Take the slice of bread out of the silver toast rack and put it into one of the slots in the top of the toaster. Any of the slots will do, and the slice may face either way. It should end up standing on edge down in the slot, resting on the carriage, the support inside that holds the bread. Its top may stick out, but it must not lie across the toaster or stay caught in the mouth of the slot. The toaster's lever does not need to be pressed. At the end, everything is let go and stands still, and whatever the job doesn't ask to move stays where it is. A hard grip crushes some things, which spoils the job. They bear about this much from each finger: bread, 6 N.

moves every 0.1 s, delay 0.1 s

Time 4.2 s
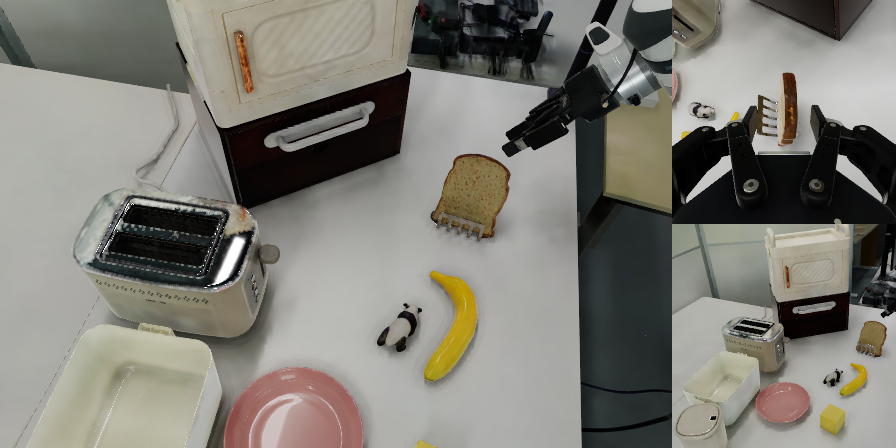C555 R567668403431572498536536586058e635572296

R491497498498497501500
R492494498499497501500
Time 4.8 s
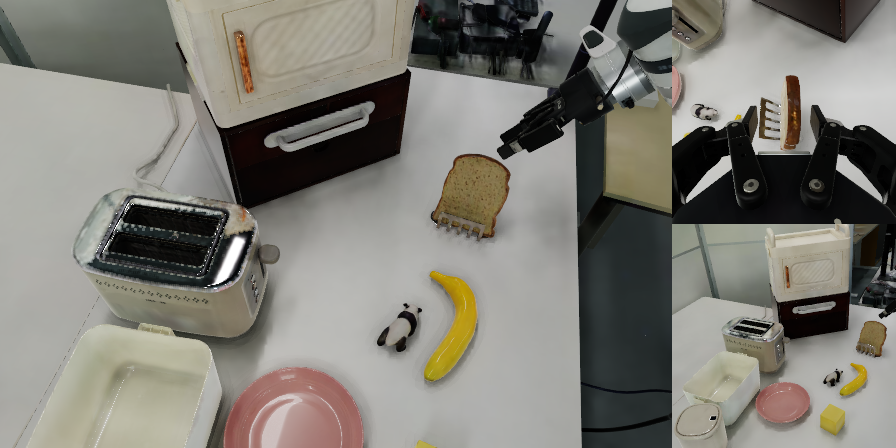C555 R565666402430571496533537587058e634573297

R499502501
R500503501
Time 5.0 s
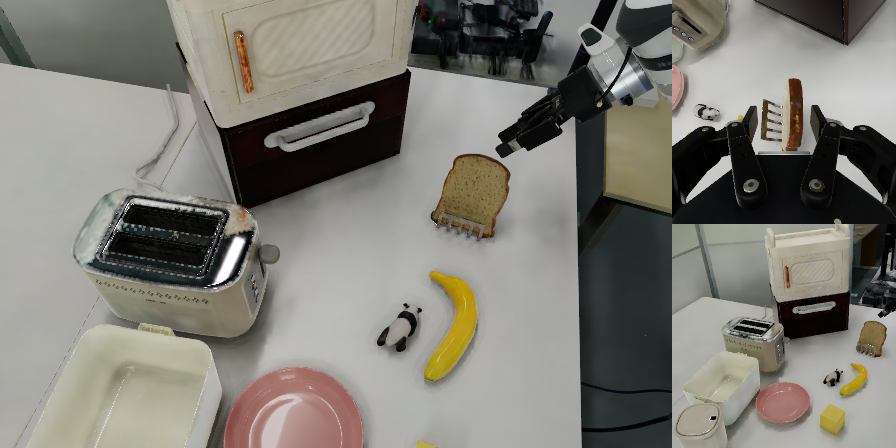C555 R564666402430571495532537587058e634573298

R501502500
hold
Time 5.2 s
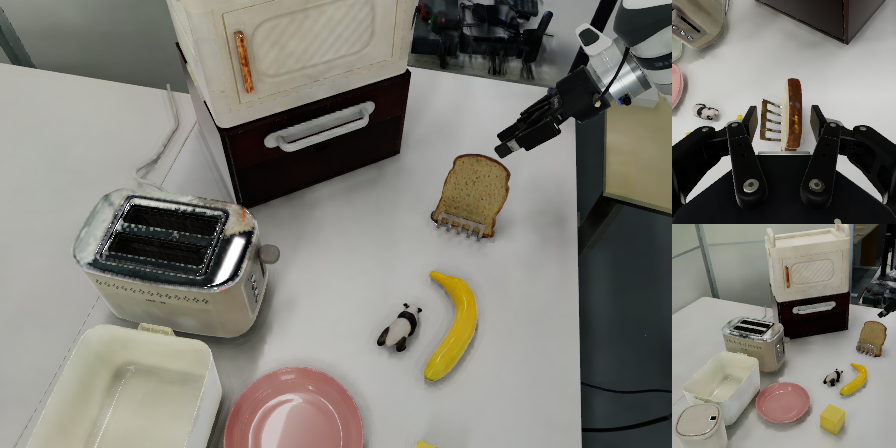C555 R564667402431572495533538587058e633573298

hold
hold
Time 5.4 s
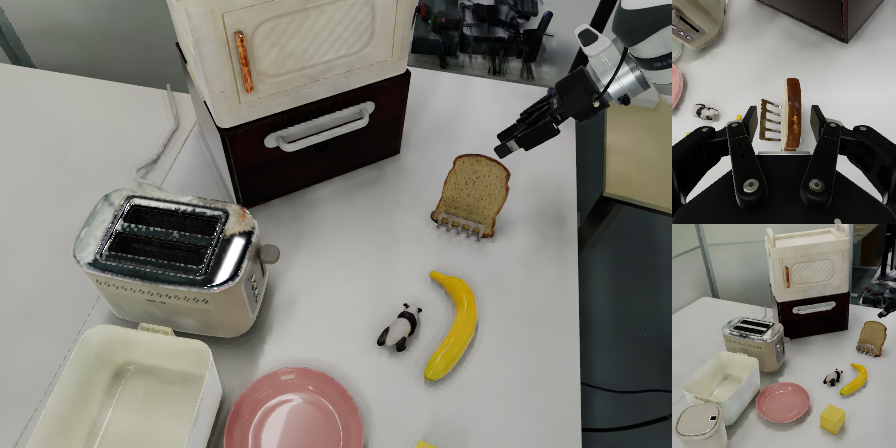C555 R564667402431572495533538586058e633573298

hold
hold
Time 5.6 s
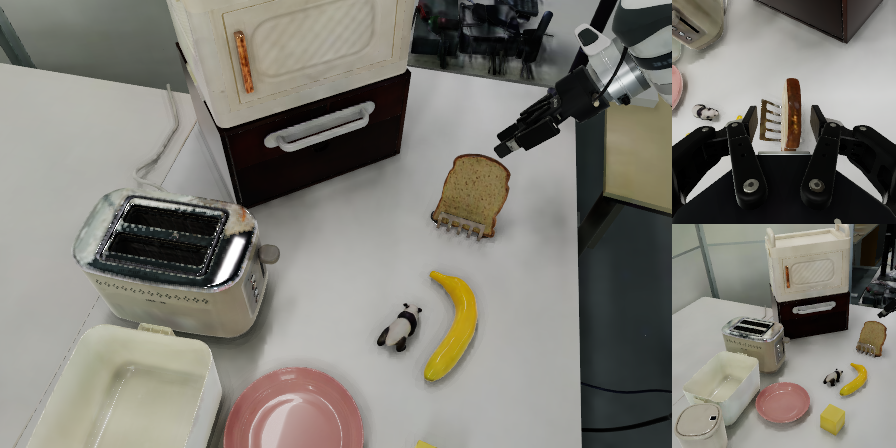C555 R564667402431572495533538586058e633573298

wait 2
R499503498
R497506497
R492516495
R487525494
